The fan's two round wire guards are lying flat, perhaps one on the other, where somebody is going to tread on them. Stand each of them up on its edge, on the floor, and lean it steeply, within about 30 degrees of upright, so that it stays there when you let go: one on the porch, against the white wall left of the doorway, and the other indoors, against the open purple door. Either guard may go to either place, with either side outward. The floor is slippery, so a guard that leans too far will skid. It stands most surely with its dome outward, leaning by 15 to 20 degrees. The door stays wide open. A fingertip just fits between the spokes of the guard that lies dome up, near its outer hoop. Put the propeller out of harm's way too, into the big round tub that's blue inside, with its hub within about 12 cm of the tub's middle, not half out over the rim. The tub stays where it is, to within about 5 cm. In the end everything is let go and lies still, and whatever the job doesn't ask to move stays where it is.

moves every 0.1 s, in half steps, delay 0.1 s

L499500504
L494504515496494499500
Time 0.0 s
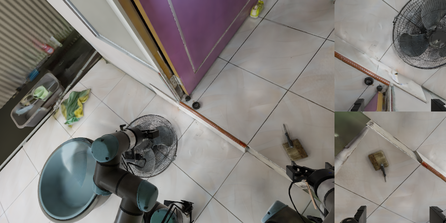C562 R556692273504587549400500509088 L412697315505590544400500510088

L485510533490488500500
L474516555483478497500
L460528579477470495500
L441544602470460492500
L418562624466452491500
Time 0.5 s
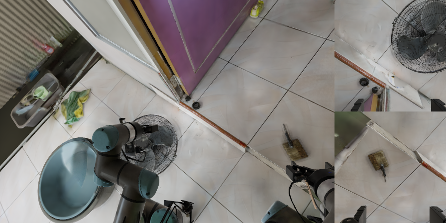C562 R556692273504587549400500509088 L410698320502592538400502502088

L390586641460444488500
L362612651457438484500
L330640654454432481500
L358618617465446485500
L335640611463444482500
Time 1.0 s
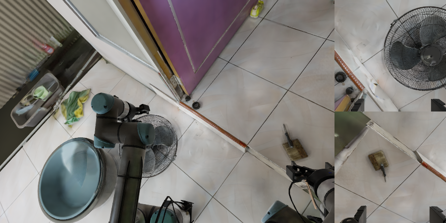C562 R556692273504587549400500509088 L391714343500599517405506469088

L311666600462440480500
L344636575471452482500
L314666567468446479500
L291694551468440477500
L329660535475452482500
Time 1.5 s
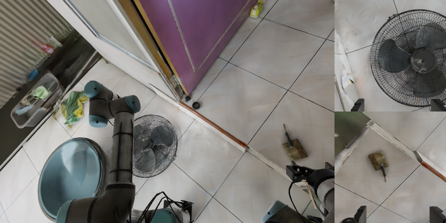C562 R556692273504587549400500509088 L368734355507600502416507445088

L309686520472446478500
L298706501472444476500
L337666495477456481500
L327686478477452479500
L328692462476452477500
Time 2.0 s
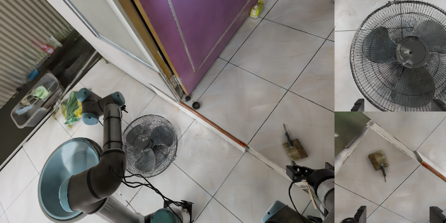C562 R556692273504587549400500509088 L339761359519598491435505424088

L367652466483462482500
L368658456483462482500
L381648452485464482500
L393636450487468484500
L416610456490474487500
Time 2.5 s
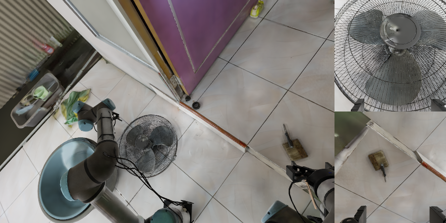C562 R556692273504587549400500509088 L316788352532594487455503411088

L445576470493482491500
L469546481495490495500
L484524490497494496500
L491512495
L496506499
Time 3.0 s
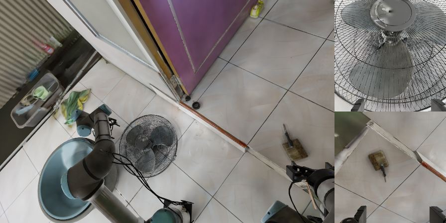C562 R556692273504587549400500509088 L310797349536592486461501408088

L498504500
hold
hold
hold
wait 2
L501508496500498500460
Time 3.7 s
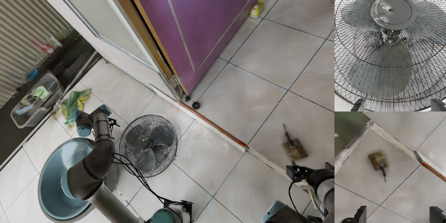C562 R556692273504587549400500509088 L309797349537592486462501407088

L505518493500498502460
L507526491500496502460
L506530489
L505526491500496500460
L505524493500496500460
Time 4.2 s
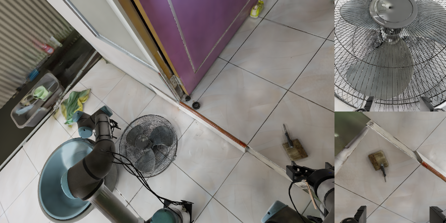C562 R556692273504587549400500509088 L310801347536592487463501407050

L505522493500496500462
L507524493500498500464
L507524495500498500471
L507522495500498500483
L507520495
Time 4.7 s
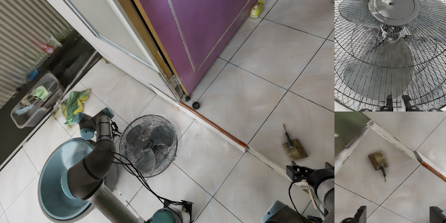C562 R556692273504587549400500509088 L311804347537592488465501406011

L507518495
L506516497
L506514497
L506514497
L506512499
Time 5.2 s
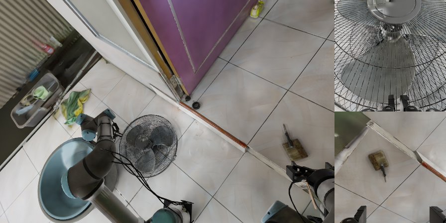C562 R556692273504587549400500509088 L312806346537592488465501406011

L506512499
L504510499
L504510499
L504510499
L504510499
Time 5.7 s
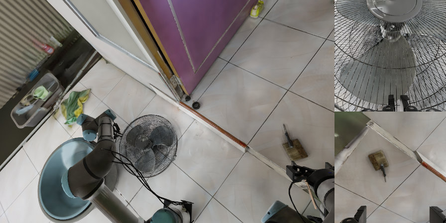C562 R556692273504587549400500509088 L312807346537592488465501406011

L506510499
L506510499
L506508499
L504508497
L504508497
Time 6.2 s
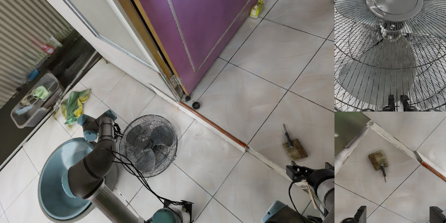C562 R556692273504587549400500509088 L313809346537592488465501406011

L504510497
L504508499
L504506499
L502504500
hold
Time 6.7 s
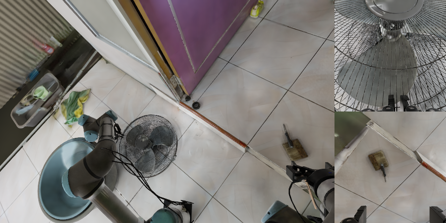C562 R556692273504587549400500509088 L313810346537592488465501406011

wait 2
L502504500500500500495
L504504499500500500495
L504506499500500500495
L504506499
L502506500
L502506500
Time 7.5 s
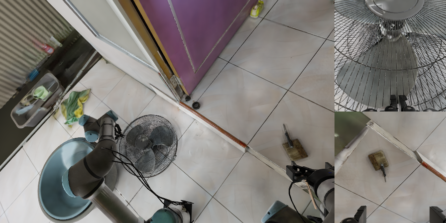C562 R556692273504587549400500509088 L314811345537592488465501406006

L502506500
L502504500
L502506500
L502506500
L502506500
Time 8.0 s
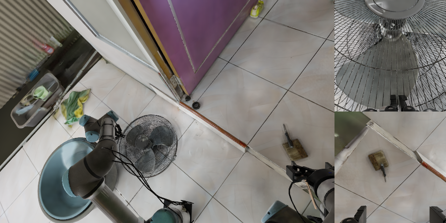C562 R556692273504587549400500509088 L314811345537592488465501406006

L502506500
L502506500
L502506500
L504506499
L502504500
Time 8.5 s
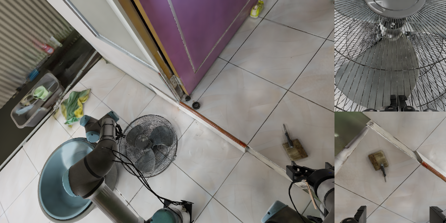C562 R556692273504587549400500509088 L314812345537592488465501406006

hold
hold
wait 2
L500500500500500500490
hold
hold
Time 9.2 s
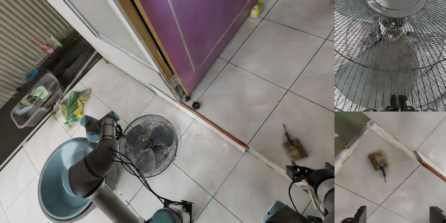C562 R556692273504587549400500509088 L314813345537592488465501406006

hold
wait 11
L502482500503500506498
L504466497504500510498
L508432497507500519498
L512404496510500525498
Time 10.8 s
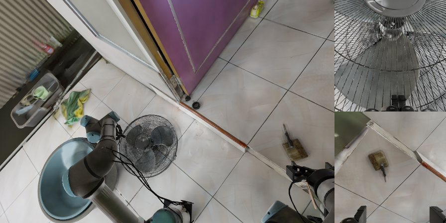C562 R556692273504587549400500509088 L315811345534593488465501406003

L519380495511500533498
L525364492514500536498
L533356489514500540498
L538352486514500540498
L546352483515500542498
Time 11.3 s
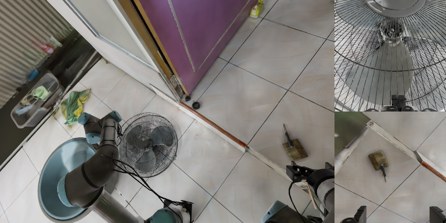C562 R556692273504587549400500509088 L318793344517598494465501406003

L552354482515498542498
L559356479515498542498
L565360476515498542498
L571364475515500542498
L577366472517500542498
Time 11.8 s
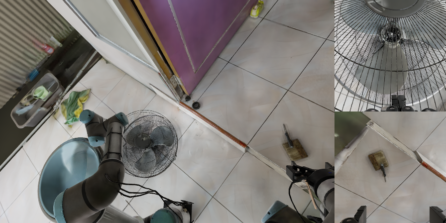C562 R556692273504587549400500509088 L326773341497600500465500406003

L582372469517500542498
L586376466517500542498
L592380465517500542498
L597384463517500542498
L601390462517500542498
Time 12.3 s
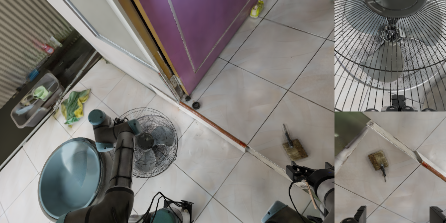C562 R556692273504587549400500509088 L340752336473596509465499406003

L607396459517500542498
L611402456516500540498
L615408456516500540498
L597426461513500534498
L578442468512500526498
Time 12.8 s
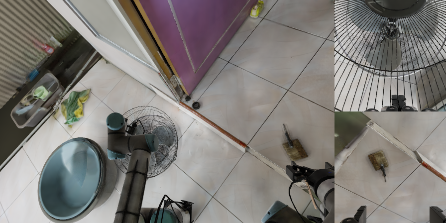C562 R556692273504587549400500509088 L356737330454587516465499406003

L561458474509500521498
L550466480507500517498
L544472483506500515498
L542472483506500515497
L534478487506500511497
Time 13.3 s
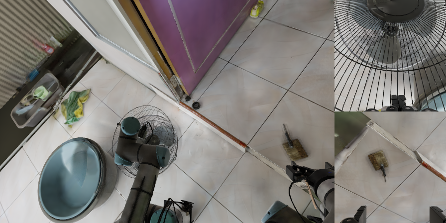C562 R556692273504587549400500509088 L365732327445581520465499406003

L534480487506500511497
L534480487506500511497
L536480486506500511497
L538480484506500513498
L540480484506500513498
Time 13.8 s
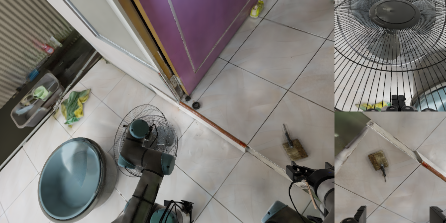C562 R556692273504587549400500509088 L371729325440577522465500406003

L542478483504500514498
L534482487504500512498
L532480487504500512498
L532478487506500511498
L534474487506500511498
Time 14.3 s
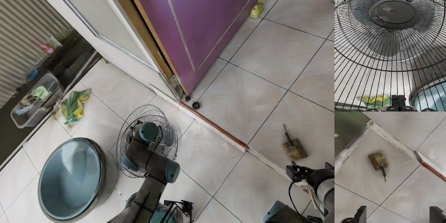C562 R556692273504587549400500509088 L376727323435572523465499406003

L535474489505500509498
L533474489505500509498
L531476489505500509498
L529476489503500508498
L521482493503500506498
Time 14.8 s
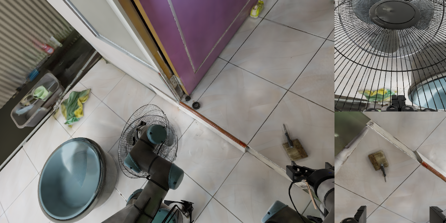C562 R556692273504587549400500509088 L381724321431568525465500406003

L515454496
L510426496
L504432499
L502446500
L500466500
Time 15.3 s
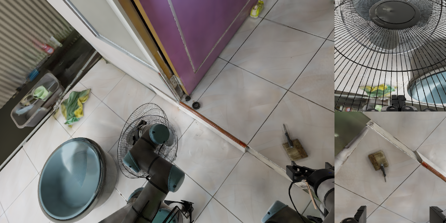C562 R556692273504587549400500509088 L383716320430567525465499406003

L500480500
L500488500
L500492500
L500494500
hold
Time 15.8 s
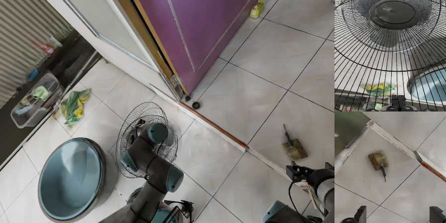C562 R556692273504587549400500509088 L383714320430567525465500406003

hold
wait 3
L519488505500504500498
L538476510500508500498
L570452519500516500498
L597432527500522500498
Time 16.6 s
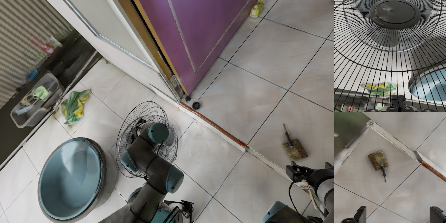C562 R556692273504587549400500509088 L386712321431567527463500407003

L621418536500526500498
L636406540500530500498
L645404544500530500498
L649402550500530500498
L615428539498524500498
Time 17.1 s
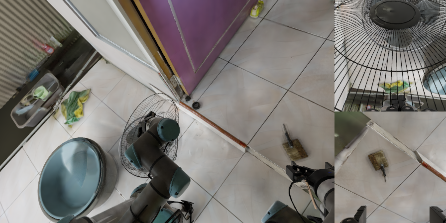C562 R556692273504587549400500509088 L405699327436567537450500413003

L590448532498518500498
L565466526498512500498
L550476525498508500498
L544482525
L542484526500504500498
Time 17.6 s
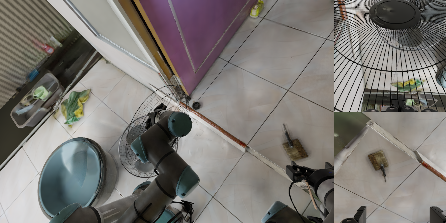C562 R556692273504587549400500509088 L417692332439567542444500417003

L542486526
L542486526500504500498
L538488524
L536490525
L537490527500504500498
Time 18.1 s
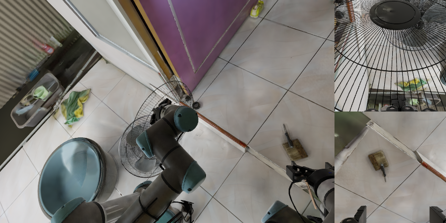C562 R556692273504587549400500509088 L423689335440567543442500418003

L537492529
L539492530
L539492532
L539492532500504500498
L539492532
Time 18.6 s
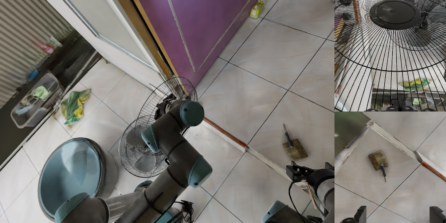C562 R556692273504587549400500509088 L428688340440567544441500419003

L537492529
L537492529
L537494529
L537494531
L537494533500502500498
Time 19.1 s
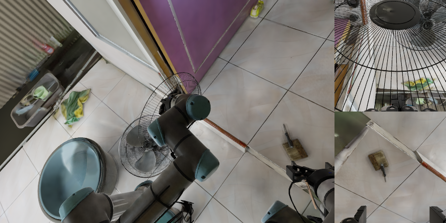C562 R556692273504587549400500509088 L434687344441567544440500420003

L539492532
L539492532
L539492532500504502498
L537494529
L535494529
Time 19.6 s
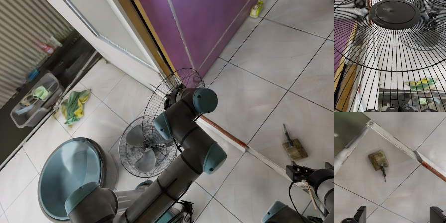C562 R556692273504587549400500509088 L439685349441567545439500420003

L535494531
L537494531
L537496533
L539496532498502500498
L539496532
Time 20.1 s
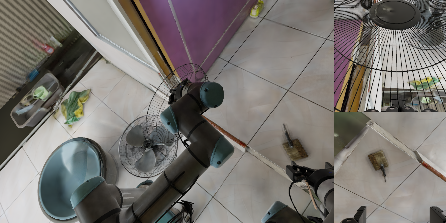C562 R556692273504587549400500509088 L445684353441567546439500421003

L539496532
L535496529
L533498531
L533500531
L534502533500502500498
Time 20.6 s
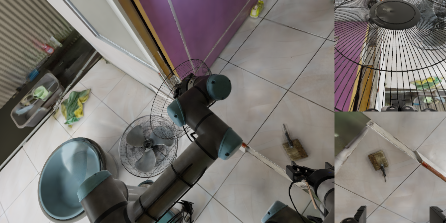C562 R556692273504587549400500509088 L450684358442567546438500421003

L534504535
L534504535
L536502537
L536502537
L532502534
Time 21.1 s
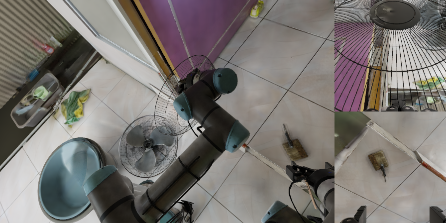C562 R556692273504587549400500509088 L456684363442567546437500422003

L532504534
L530506536
L530508536
L532508537
L532510537
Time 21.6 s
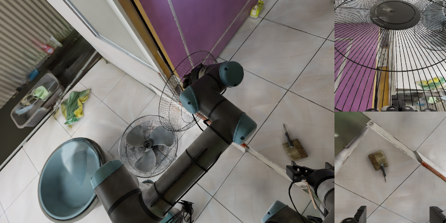C562 R556692273504587549400500509088 L460684368442567546437500422003

L532510539
L532510539
L530508536
L530508536
L530510536
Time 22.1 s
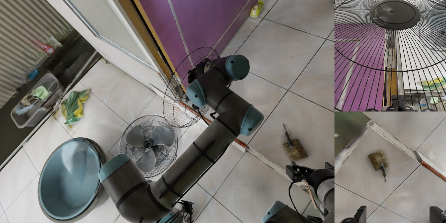C562 R556692273504587549400500509088 L465686373442567546437500422003

L530510538
L530510538
L531510540
L531510540
L531510540
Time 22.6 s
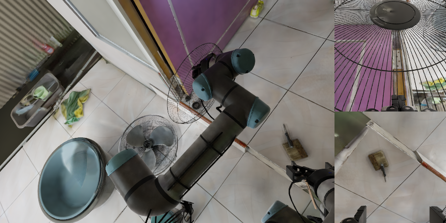C562 R556692273504587549400500509088 L470687379442567546437500422003

L528510536
L528510534
L528510534
L530510536
L530512538
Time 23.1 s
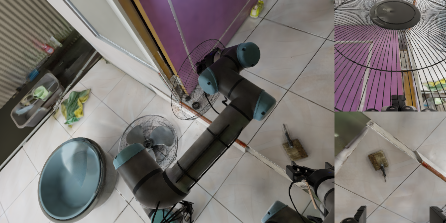C562 R556692273504587549400500509088 L474688384442567547437500422003

L530512538
L530512538
L530512538
L528510534
L528510534
